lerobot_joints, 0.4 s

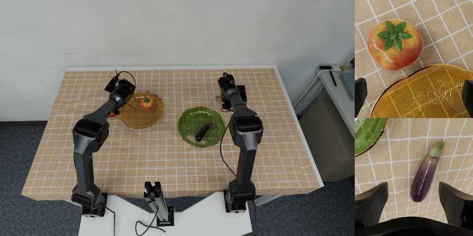R joints 4 120 -97 -19 58 102, 482 -327 102, 29 -26 -92, 96 5 29, 73. L joints -18 121 -100 28 65 -92, 467 237 103, 28 36 -89, 88 -46 9, 101. Camera -157 -43 954, 53 -2 -85, -3 -100 0
{"right_j1.pos": 4.2, "right_j2.pos": 119.7, "right_j3.pos": -97.1, "right_j4.pos": -19.2, "right_j5.pos": 57.6, "right_j6.pos": 102.2, "right_grip.pos": 72, "left_j1.pos": -17.8, "left_j2.pos": 121.2, "left_j3.pos": -99.6, "left_j4.pos": 27.5, "left_j5.pos": 65.3, "left_j6.pos": -92.1, "left_grip.pos": 100}

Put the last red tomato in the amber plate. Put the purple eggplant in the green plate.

{"right_j1.pos": 0.2, "right_j2.pos": 132.0, "right_j3.pos": -114.3, "right_j4.pos": -19.7, "right_j5.pos": 63.4, "right_j6.pos": 110.9, "right_grip.pos": 75, "left_j1.pos": -13.6, "left_j2.pos": 121.1, "left_j3.pos": -96.8, "left_j4.pos": 28.3, "left_j5.pos": 64.0, "left_j6.pos": -97.3, "left_grip.pos": 100}
